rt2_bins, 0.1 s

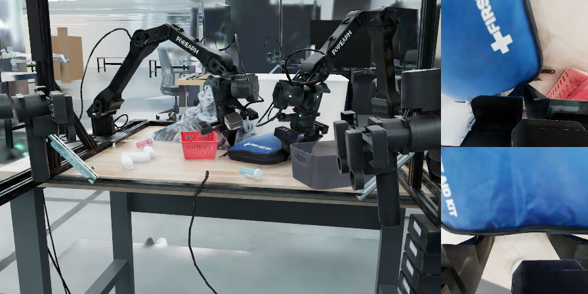R -131 -176 23, 14 19 -97, 80 -60 -1, 80. L -84 16 38, 24 -13 -96, -45 86 -23, 0. Camera -1329 -149 316, 96 15 -22, 16 -99 0

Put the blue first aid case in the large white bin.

0 130 123 128 129 128 143 0 119 123 128 122 136 146 255
